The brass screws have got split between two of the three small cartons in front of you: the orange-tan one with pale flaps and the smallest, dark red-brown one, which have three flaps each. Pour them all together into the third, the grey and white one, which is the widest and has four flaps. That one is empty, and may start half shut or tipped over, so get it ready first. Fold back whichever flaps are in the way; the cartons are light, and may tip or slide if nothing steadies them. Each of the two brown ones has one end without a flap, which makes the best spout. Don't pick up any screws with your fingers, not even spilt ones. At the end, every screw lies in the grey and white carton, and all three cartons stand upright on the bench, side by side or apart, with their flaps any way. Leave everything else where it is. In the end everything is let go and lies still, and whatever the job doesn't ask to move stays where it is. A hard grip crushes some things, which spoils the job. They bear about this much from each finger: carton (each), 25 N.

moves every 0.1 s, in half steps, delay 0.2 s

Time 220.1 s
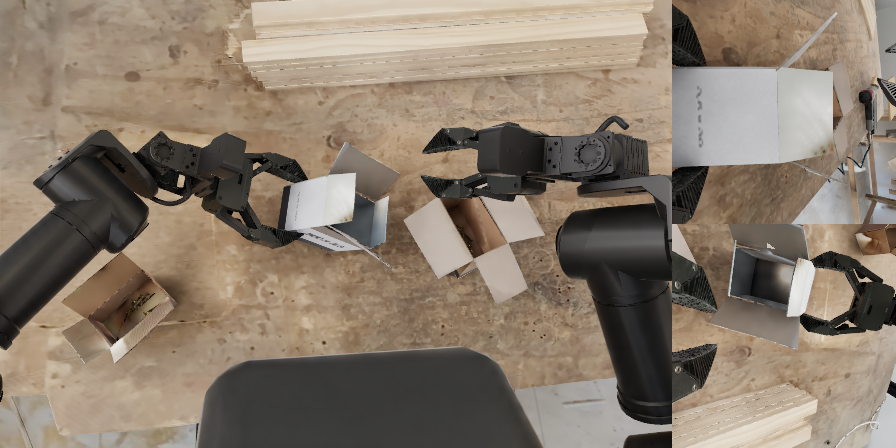C573 R537683326441577525500469595029e600658233 L503713318585551490487501401078e410649254

R381506515507452480488e461472617 L460554504
R397502514507458484490e462468601 L470546502
R419500513505466486495 L478540501
R454498509503482492500 L488522501
R480496505502494498500 L496510498
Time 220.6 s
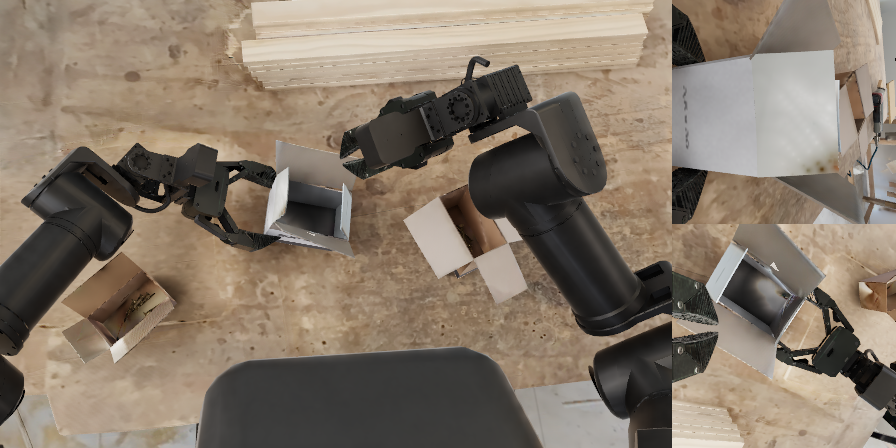C573 R511686329449586506458469586006e593653256 L494724319586550490489500401078e414652254

hold
hold
R496500498
R496500498
hold
hold
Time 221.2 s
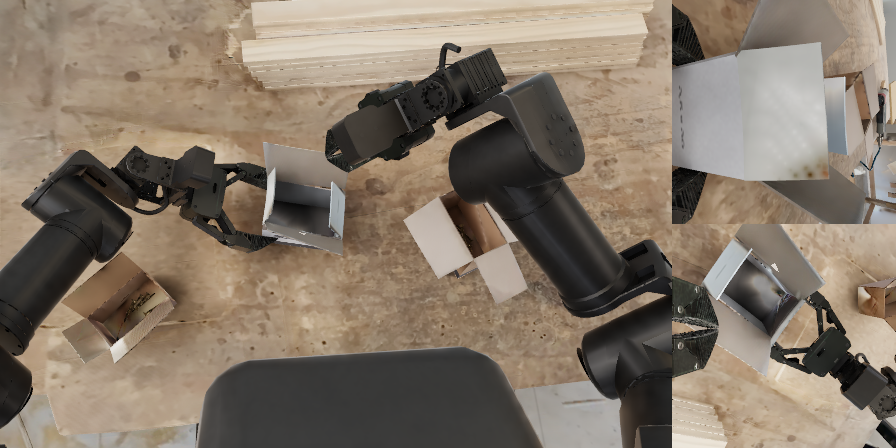C573 R508686330450587504454469583002e590652261 L493726319586551490489500401078e415652255

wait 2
R484514503 L498502500500502502500
R468526504500498500500 L496506500500502504500
R448540503500496502500 L496508502500500504500
R438546506 L494512502500498506500
R444552503500496500500e469500516 L496510502
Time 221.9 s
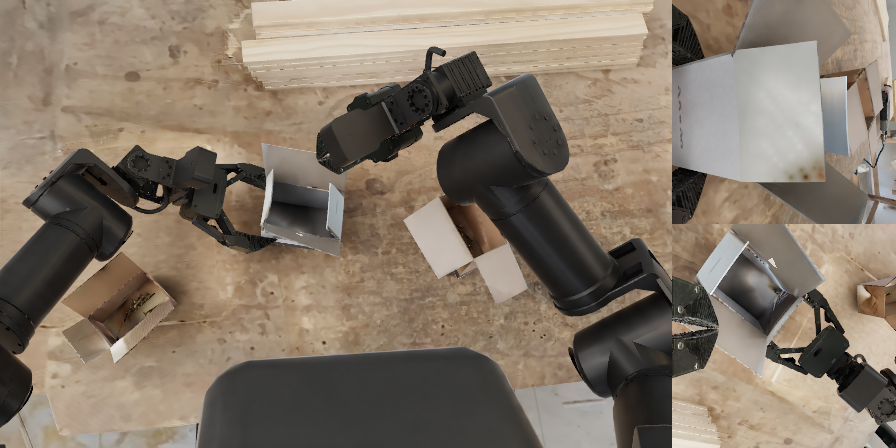C573 R503689330450587504453469583002e587652262 L493727319585552489488500401078e415652255

R452552503e475498514 L496506502502500504500
R479550521 L496504502
R496550536
R506544534
R503538522
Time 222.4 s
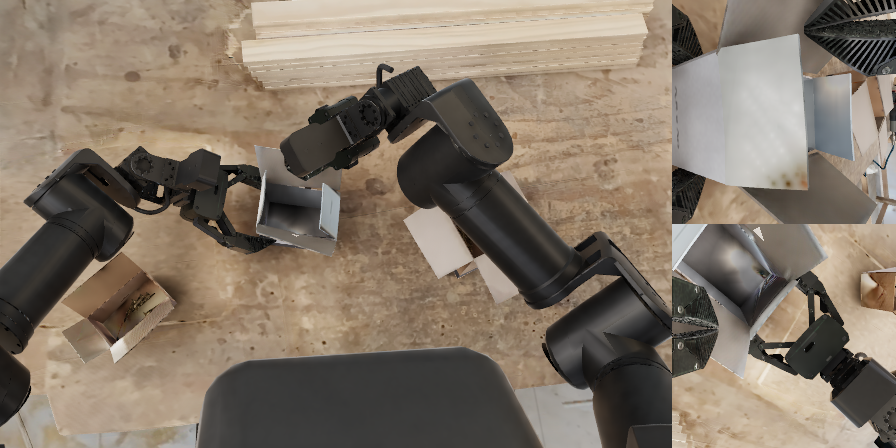C573 R493702333450587503451469581002e580653265 L492729319583555490488501401078e415652255

R495508486
R491480458
R486464431e528514470
R485462415e528516464
R477478423
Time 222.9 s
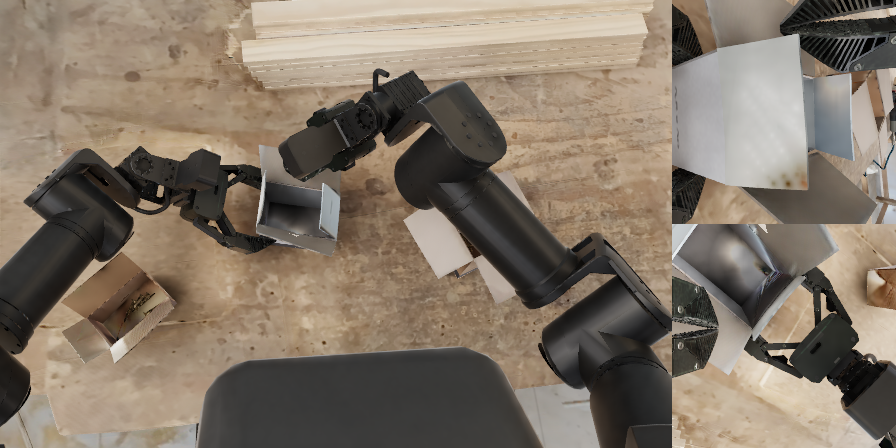C573 R492704332450587503451469581002e579653264 L492729319583555490488501401078e415652255

R470496440
R450500469
R427492489
R430498500
R442510504
